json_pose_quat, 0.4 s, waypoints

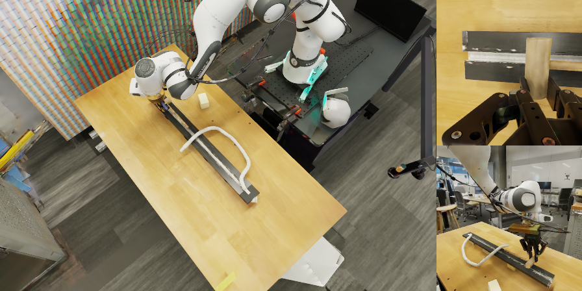R 612 -257 96, -13 -19 -97, -3 98 -19, 25. Camera 921 496 1218, -30 -35 -89, -76 65 0
{"arm": {"position": [0.612, -0.257, 0.096], "rotation": [0.065, 0.007, -0.993, 0.098], "gripper": 0.025}}

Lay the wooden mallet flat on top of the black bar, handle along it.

{"arm": {"position": [0.610, -0.268, 0.080], "rotation": [0.053, 0.010, -0.993, 0.108], "gripper": 0.000}}
